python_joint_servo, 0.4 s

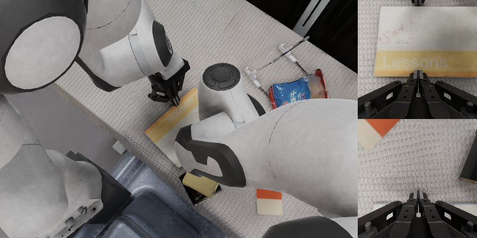R joints 14 20 24 -141 -27 151 113, 343 36 22, -2 -12 -99, -99 11 1, 2. L joints -16 11 14 -154 -59 147 105, 361 201 26, -5 -43 -90, -99 11 0, 1. Camera 107 -23 828, 26 21 -94, 63 -78 0
right.servo_j([0.250, 0.342, 0.417, -2.463, -0.474, 2.640, 1.980])
right.gripper.move(0.002)
left.servo_j([-0.273, 0.188, 0.253, -2.682, -1.034, 2.567, 1.839])
left.gripper.move(0.001)

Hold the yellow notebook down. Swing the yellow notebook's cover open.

right.servo_j([0.267, 0.360, 0.416, -2.437, -0.477, 2.629, 1.994])
right.gripper.move(0.000)
left.servo_j([-0.267, 0.201, 0.244, -2.679, -1.050, 2.575, 1.853])
left.gripper.move(0.000)
